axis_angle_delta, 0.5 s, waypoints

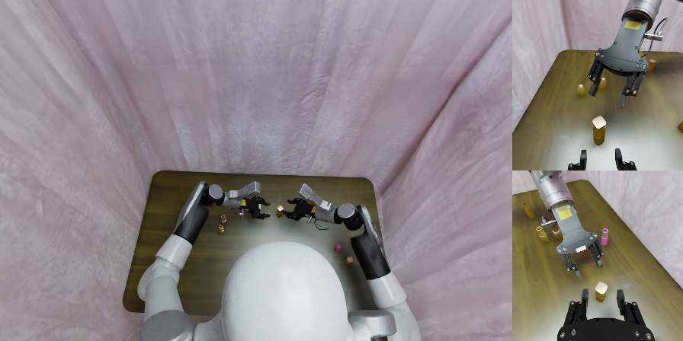R 455 -110 124, 41 71 -57, 86 -51 0, 43. L 471 -24 70, -1 -82 -57, -100 1 1, 44. Camera 17 30 1185, 50 -2 -87, -4 -100 0

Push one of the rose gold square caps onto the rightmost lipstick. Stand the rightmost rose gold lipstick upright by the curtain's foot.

done
